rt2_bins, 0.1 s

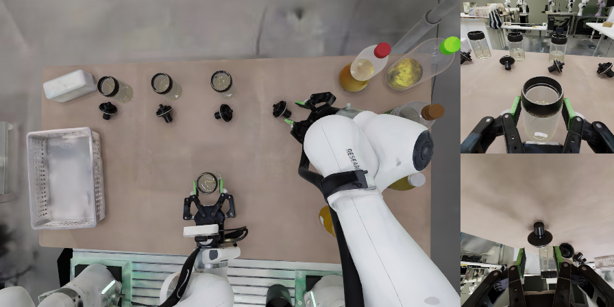R 565 -274 74, 31 53 -79, -86 51 0, 45. L 379 -39 71, 97 8 -24, 8 -100 0, 62. Camera 449 -206 852, 1 14 -99, 0 -99 -14

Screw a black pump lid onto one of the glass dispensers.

0 127 129 115 129 128 131 115 128 128 128 128 128 128 187
